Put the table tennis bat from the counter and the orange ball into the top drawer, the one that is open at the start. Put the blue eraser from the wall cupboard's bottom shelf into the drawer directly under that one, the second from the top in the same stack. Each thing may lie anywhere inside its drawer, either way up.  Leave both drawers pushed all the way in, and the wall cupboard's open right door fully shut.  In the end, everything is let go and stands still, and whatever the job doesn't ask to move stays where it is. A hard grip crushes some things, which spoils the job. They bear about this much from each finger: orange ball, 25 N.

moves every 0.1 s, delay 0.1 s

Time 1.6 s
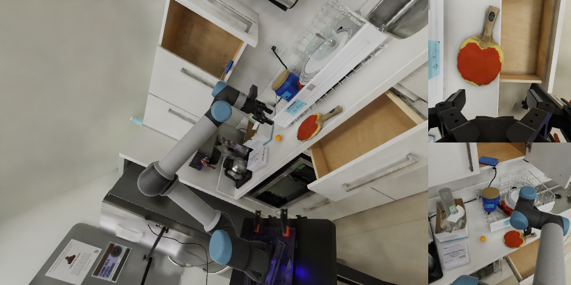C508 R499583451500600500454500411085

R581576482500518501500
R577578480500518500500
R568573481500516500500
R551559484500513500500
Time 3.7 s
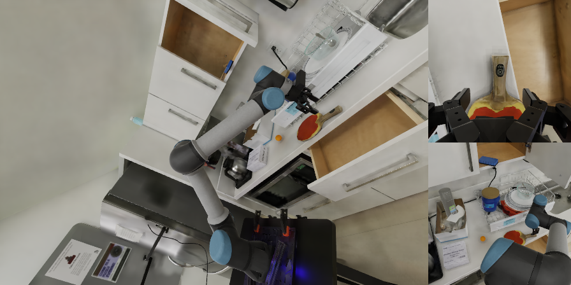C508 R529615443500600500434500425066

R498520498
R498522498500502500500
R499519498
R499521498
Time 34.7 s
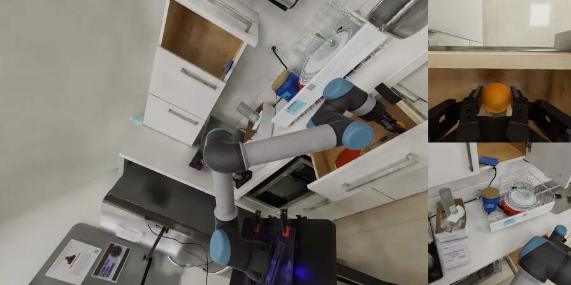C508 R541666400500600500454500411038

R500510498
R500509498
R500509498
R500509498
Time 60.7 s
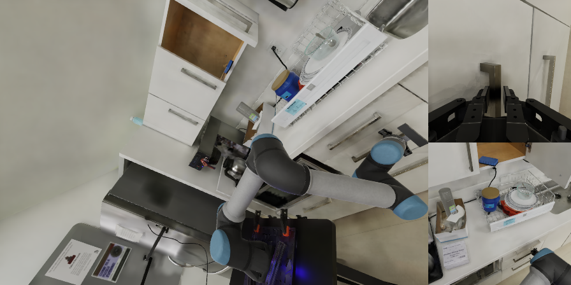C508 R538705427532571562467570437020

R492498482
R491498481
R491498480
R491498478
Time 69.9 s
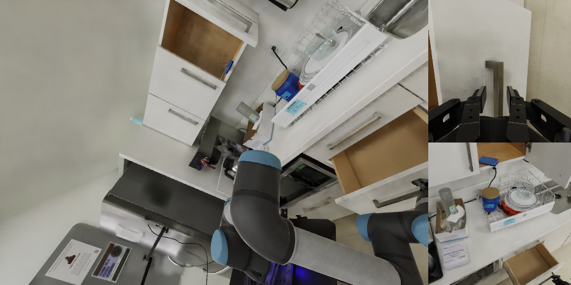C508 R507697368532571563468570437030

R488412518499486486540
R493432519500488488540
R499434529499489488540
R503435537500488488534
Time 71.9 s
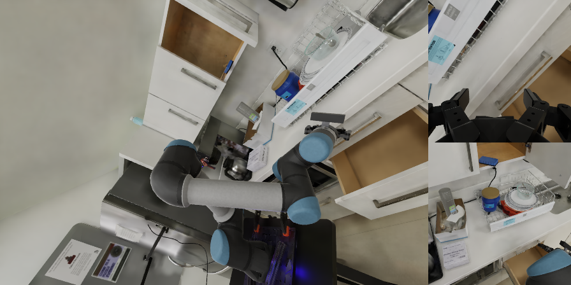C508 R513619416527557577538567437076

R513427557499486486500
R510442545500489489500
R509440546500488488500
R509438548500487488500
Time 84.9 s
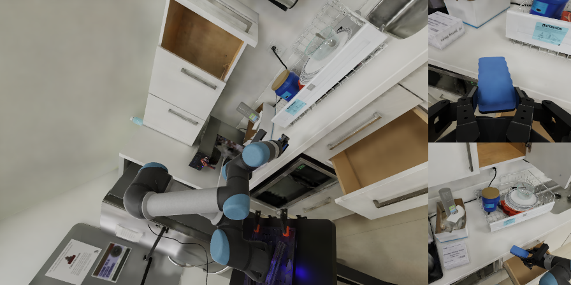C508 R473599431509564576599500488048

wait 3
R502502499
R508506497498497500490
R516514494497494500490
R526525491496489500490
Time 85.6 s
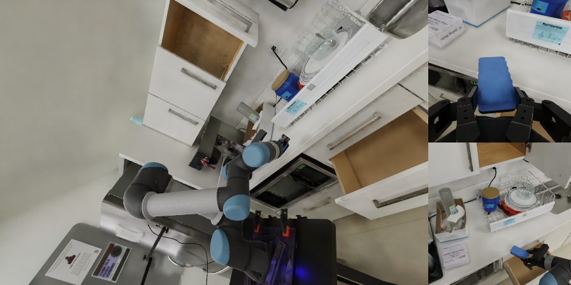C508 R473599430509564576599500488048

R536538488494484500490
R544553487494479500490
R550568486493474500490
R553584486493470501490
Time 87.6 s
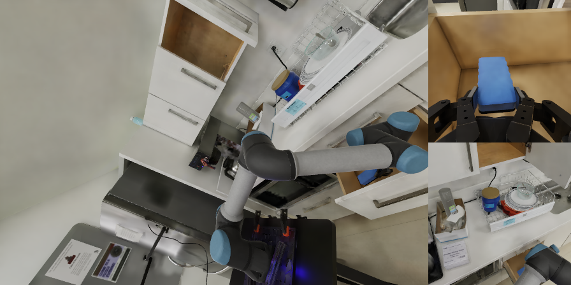C508 R497707421436566539552501585048

R490525503502494502490
R493515503501497501490
R495508503
R496506503
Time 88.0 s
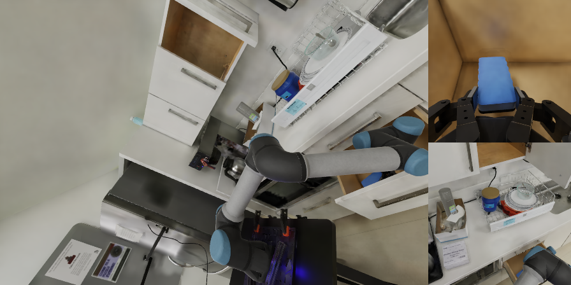C508 R495714421433565536547500588048

R497504503
R497503503
R498502502
hold
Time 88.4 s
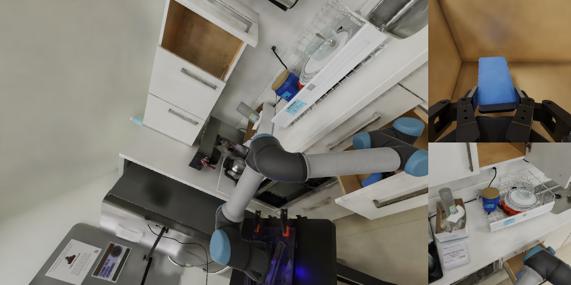C508 R494715422432564535546500589048

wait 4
R501502499
R501504499
R501506499
R501507499
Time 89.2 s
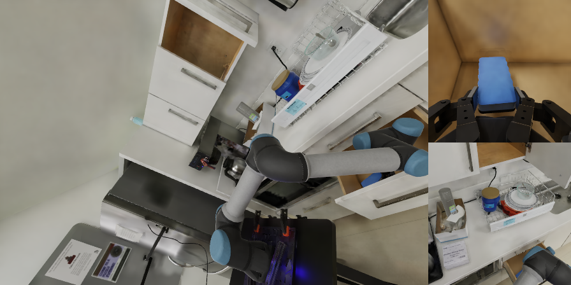C508 R494715422432564535546500589048

R501507499
R501507499
R501507499
R500506499
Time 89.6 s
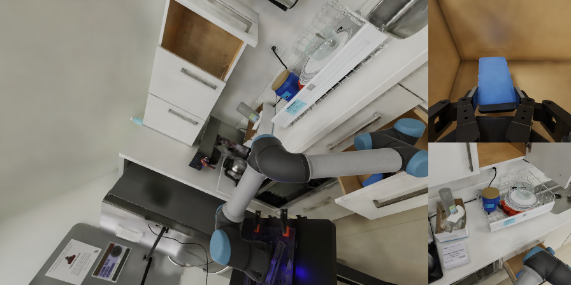C508 R494717422432564535546500589047

R500506499
R500505499
R500505499
R500504499
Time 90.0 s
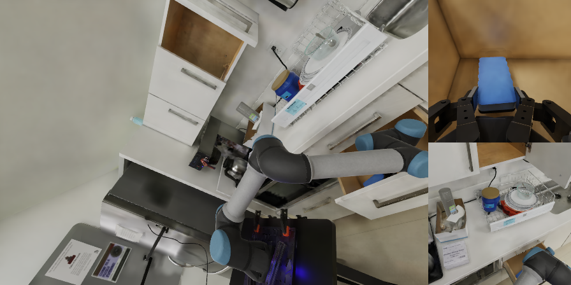C508 R494718422432564535546500589047

R500504499
R500504499
R500505499
R500505499
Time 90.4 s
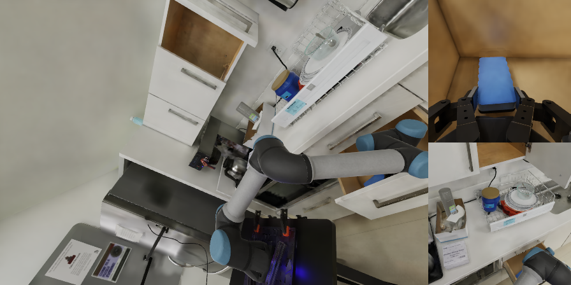C508 R494719422432564535546500589047

R500505499
R500505499
R500504499
R500504499
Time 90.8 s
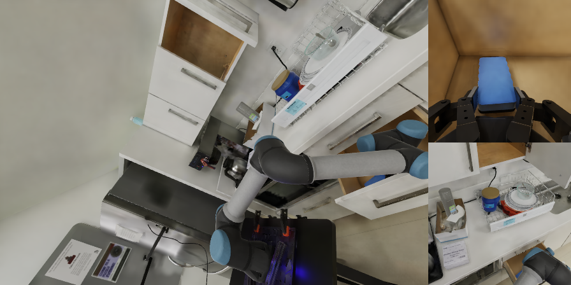C508 R494720422432564535546500589047

R500503499500500500520
R500502499500500500520
R500501499500500500520
R500500499500500500520
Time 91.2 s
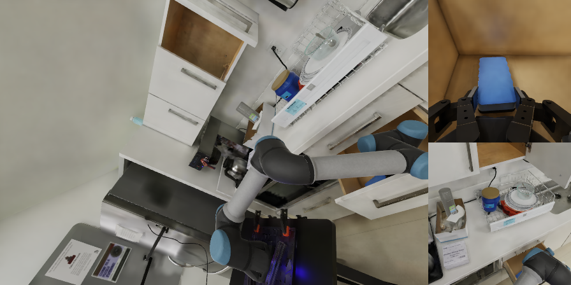C508 R494721422432564535546500589049

R500500499500500500517
hold
hold
hold
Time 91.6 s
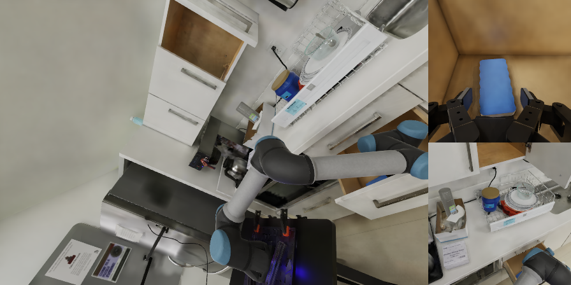C508 R494721422432564535546500589067

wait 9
R500477500
R500453500
R501430500
R501414500
R502429500
R501426500
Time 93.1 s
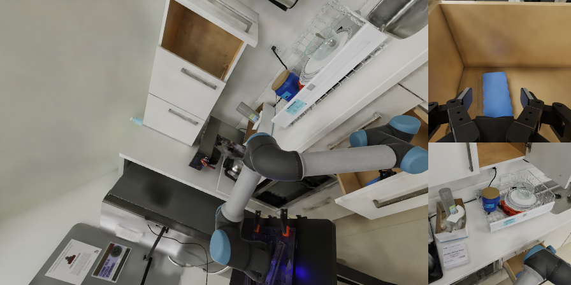C508 R494708422432564535546500589067

R501422500
R502417495501500498460
R502412490502500497460
R503419478507500490460
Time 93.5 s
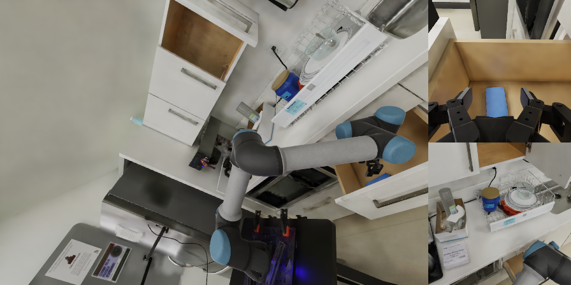C508 R494690421432564535546500589067

R503426467512499484490
R503435457515499479460
R503440451518499475460
R504445447519499474472
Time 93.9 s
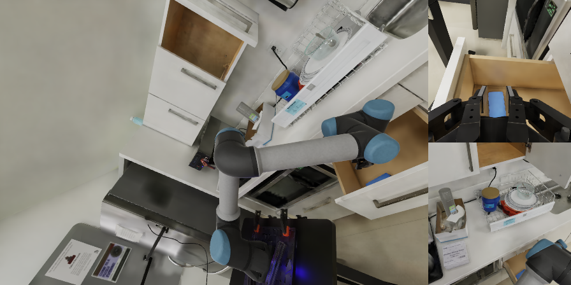C508 R494673414439568540545488589027

R504448445519499473473
R503461452517499476482
R502473460514499479500
R502483467512499483500
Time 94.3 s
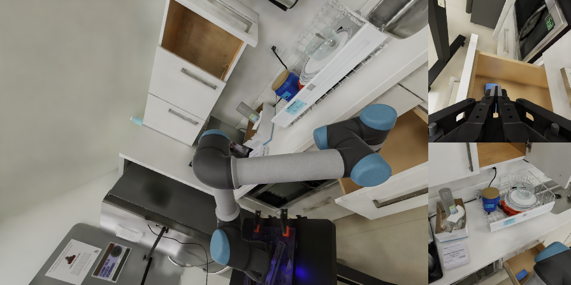C508 R495661402453572551539465585001

R502490471510500485500
R502493476508500488500
R501498479507500489499
R501503480507500489499
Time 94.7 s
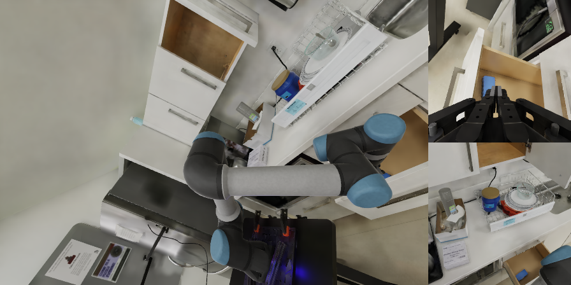C508 R495659395462573557534453582001

R501506481507500489499
R501509481507500489499
R500511481507500489499
R499513481507500490499
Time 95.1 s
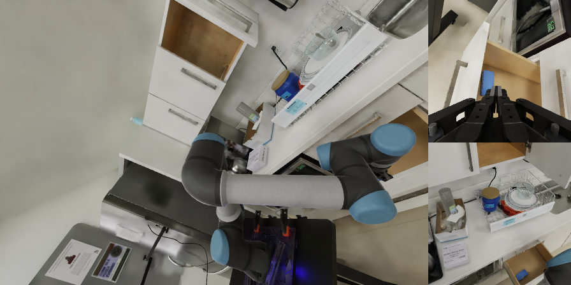C508 R495660390469572561529446579001

R499515482507499491499
R499516482507499491499
R499516482507499491499
R499517483507500491499
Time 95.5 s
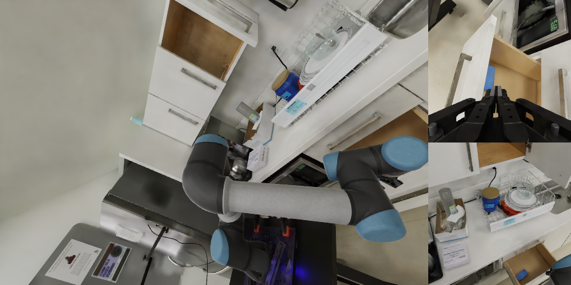C508 R495663385474571565524439576001

R499513487506500493499
R499514487506500493499
R499515488506500492499
R498517487506500492499
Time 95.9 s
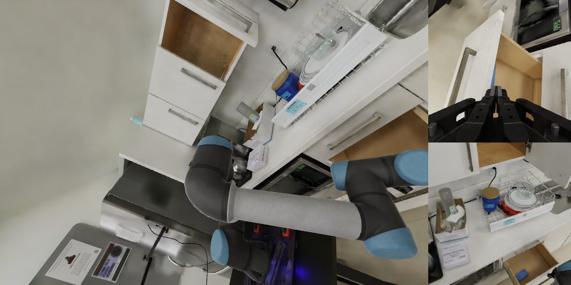C508 R495667381479569569519434572001

R498518487507500491499
R498519486507500491499
R499515489506500493499
R499516491505500493499
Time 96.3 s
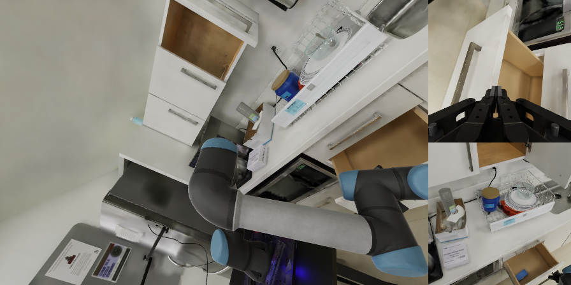C508 R495671378484567573514429569001

R500517493505500494499
R500520493504500494499
R500522493504500494499
R501523493504500494499
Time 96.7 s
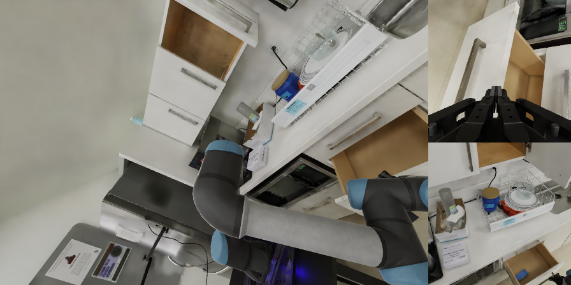C508 R494675376487565575510425566001

R501518494504500495499
R501518496504500495499
R501519497503500495499
R501521498503500495499
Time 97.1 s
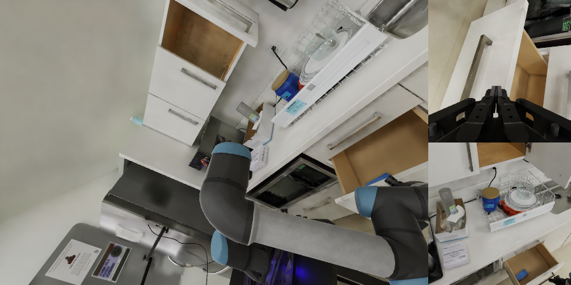C508 R494680375490563577507423563001

R501523499503500495499
R501524499503500495499
R501519500503500496499
R502519501503500496499
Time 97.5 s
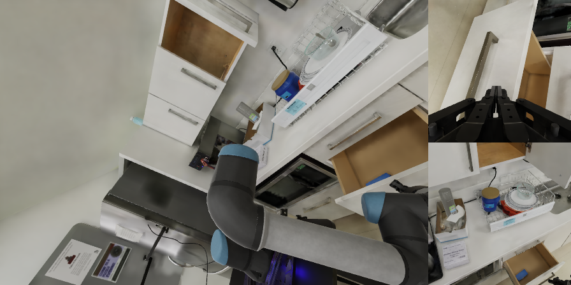C508 R494685374492561579504421561001

R503519502503500496499
R503521503503500496499
R503522504503500495499
R503523504503500495499
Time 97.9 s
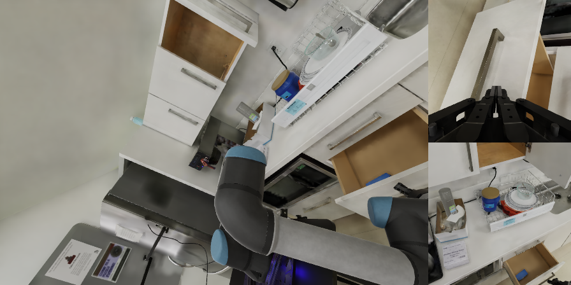C508 R494690375494559580501420560001

R503518503503500496499
R505513507502500497499
R507509511
R508506513
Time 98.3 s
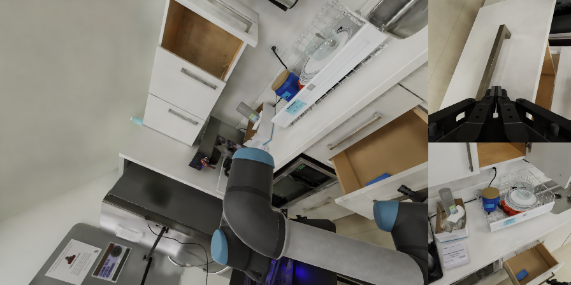C508 R495695376496558582498418558001

R508504514
R508502514
R508501514
R508500515
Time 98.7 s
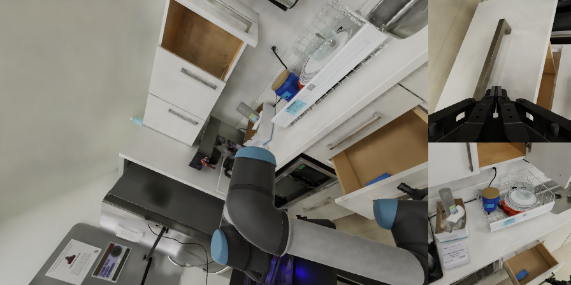C508 R497696379496557582498418557001

R509500518
R510500520
R511500522
R512500523
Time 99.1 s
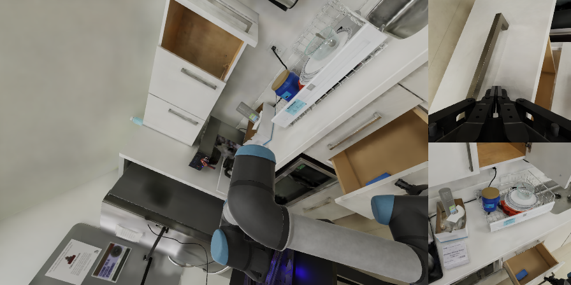C508 R499696382496557582498418557001

R512500524
R512500525
R513500525
R512500524
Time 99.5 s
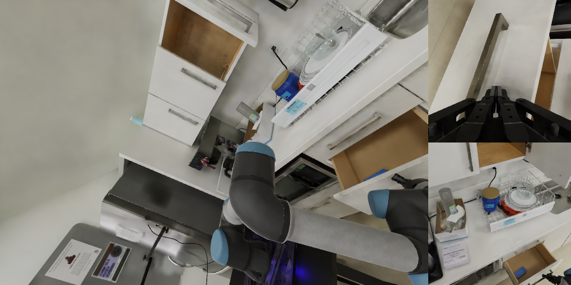C508 R501696387496558582498418557001

R512500524
R512500524
R512500525
R512500525
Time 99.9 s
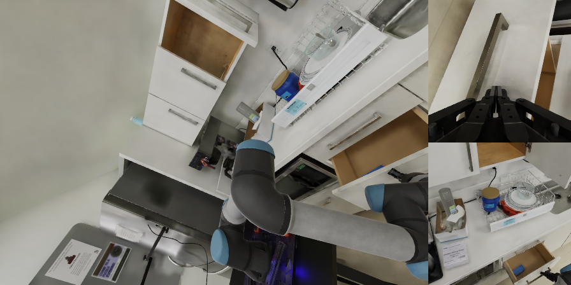C508 R504696392496558582498418557001

R512500525
R512500525
R512500525
R512500524
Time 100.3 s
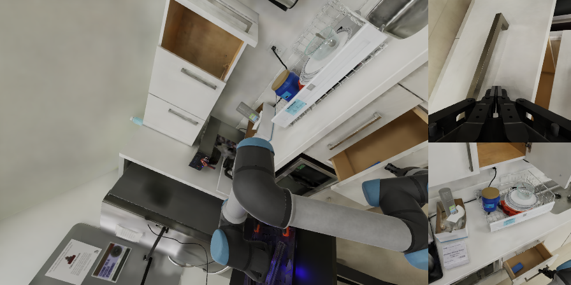C508 R507696398496558582498418558001

R512500524
R512500524
R512500525
R512500525
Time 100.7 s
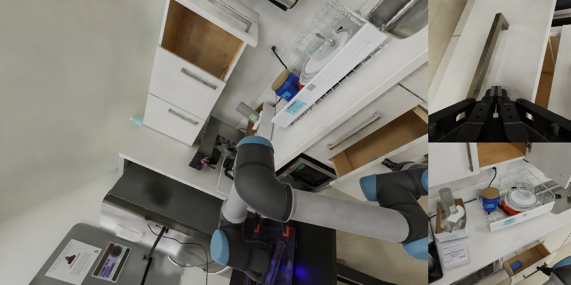C508 R509696403496558582498418558001

R512500525
R512500525
R512500525
R512500525
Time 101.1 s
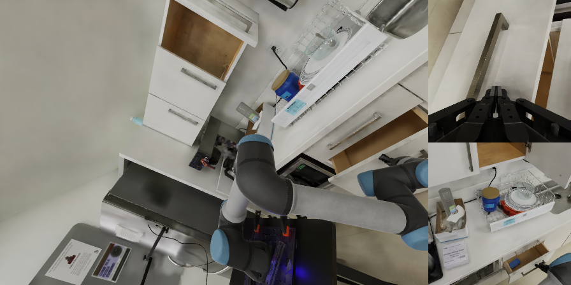C508 R512696408496558582498418558001

R512500525
R512500525
R512500525
R512500525
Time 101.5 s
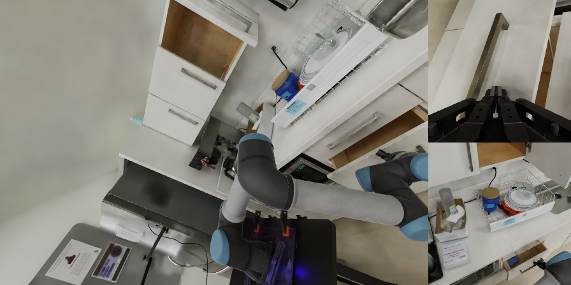C508 R515696413496558582498418558001

R512500525
R512500525
R512500525
R511500525
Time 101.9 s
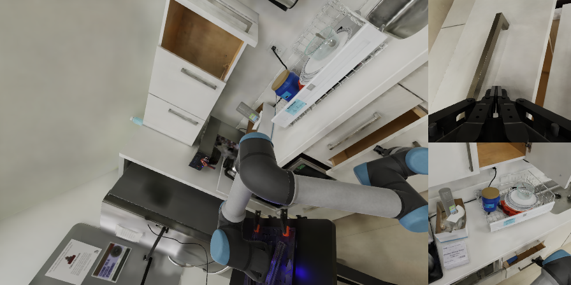C508 R518696419496558582498418558001

R509500519
R508499518
R507499517
R507499517
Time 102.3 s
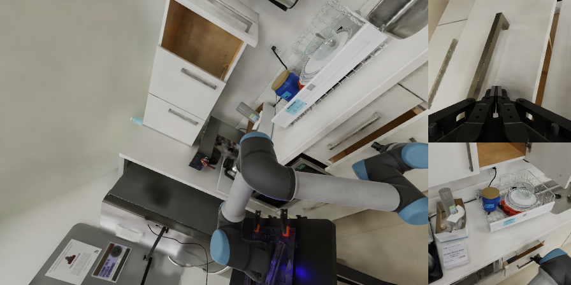C508 R520696423496558582498418558001

R507499517
R507500517
R507500516
R506500515
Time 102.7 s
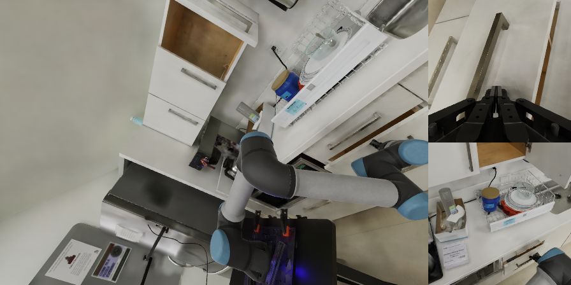C508 R521696426496558582498418558001

R506500514
R505500513
R505500512
R504499511
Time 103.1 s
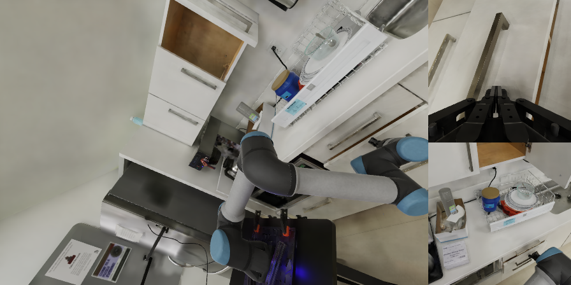C508 R523696429496558582498418558001

R504499510
R503499509
R503499509
R503500509
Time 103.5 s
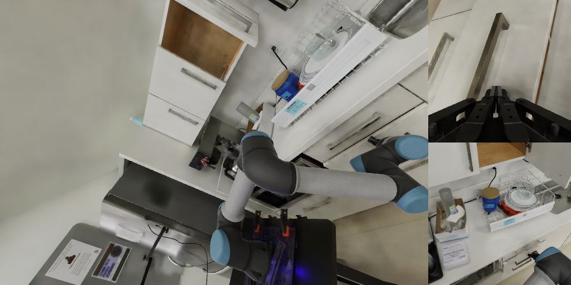C508 R524696430496558582498418558001

R503500508
R503500508
R502500508
R502499507
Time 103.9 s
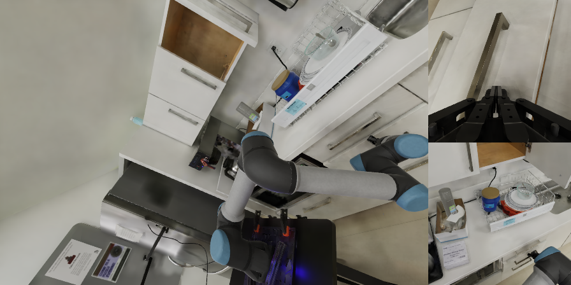C508 R524696431496558582498418558001

R502499507
R502499507
R502499507
R502499508
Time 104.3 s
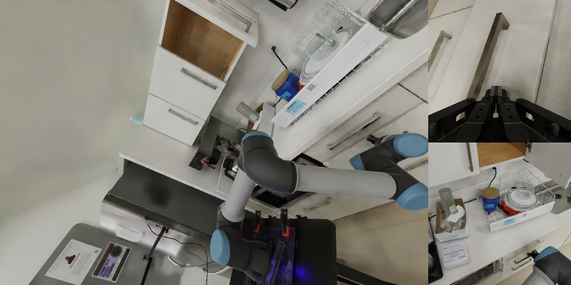C508 R525696432496558582498418558001

R502499508
R502499507
R502500506
R501500505
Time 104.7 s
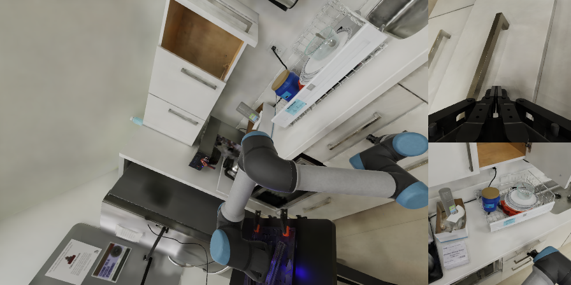C508 R525696433496558582498418558001

R501500505
R501500504
R500499504
R500499504
R500499503
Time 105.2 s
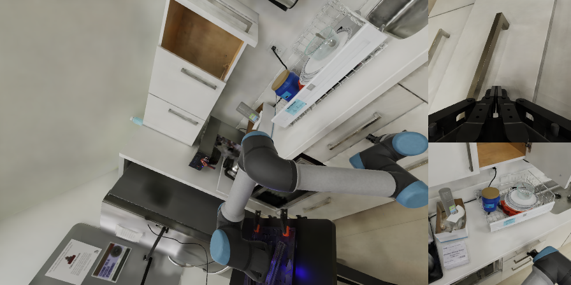C508 R525696434496558582498418558001

hold
hold
hold
hold
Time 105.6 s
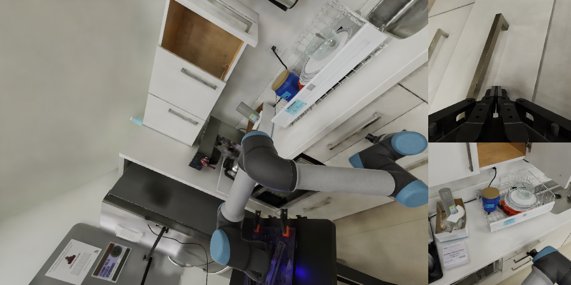C508 R526696435496557582498418557001

hold
R500500500
R501500501
hold
R501500502
R501500502
R501500502
R501501503
R502501503
R502501503
R501501502
R501500502
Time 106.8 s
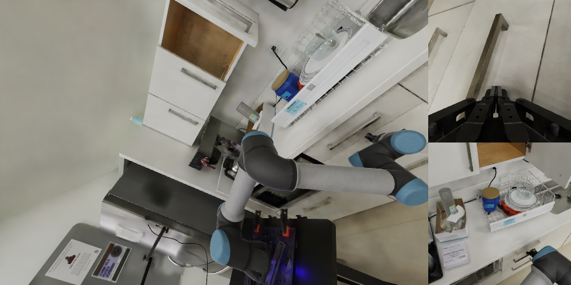C508 R526696436496557582498418557001

R501500502
hold
R501501502
R501501502
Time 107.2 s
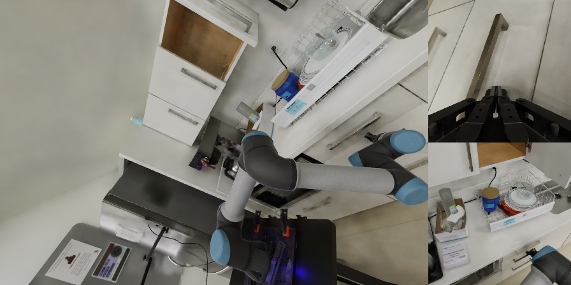C508 R526696436496557582498418557001

R501501502
R500500500
hold
R499500499
R499499499
R498499498
R498498497
R498498497
R492481482
R486463467
